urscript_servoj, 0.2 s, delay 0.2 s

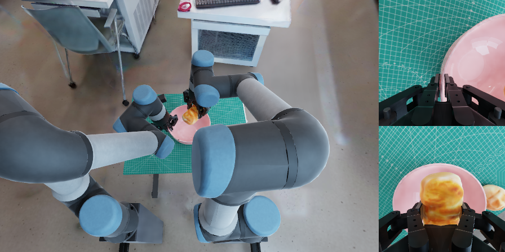R joints -175 -82 116 -118 -84 48, 441 -49 149, -11 9 -99, -68 -73 1, 50. L joints -218 -84 137 -154 -98 -54, 393 70 83, 5 -21 -98, 25 -94 22, 7. Camera -84 -38 973, 48 1 -88, 0 -100 -2
servoj([-3.0466, -1.4305, 2.0245, -2.0625, -1.4712, 0.8403]) # right
rq_move(105) # right
servoj([-3.8059, -1.4579, 2.3988, -2.6872, -1.7029, -0.9350]) # left
rq_move(233) # left

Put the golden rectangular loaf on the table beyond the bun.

servoj([-3.0515, -1.4369, 2.0126, -2.0484, -1.4698, 0.8357]) # right
rq_move(226) # right
rq_move(255) # left
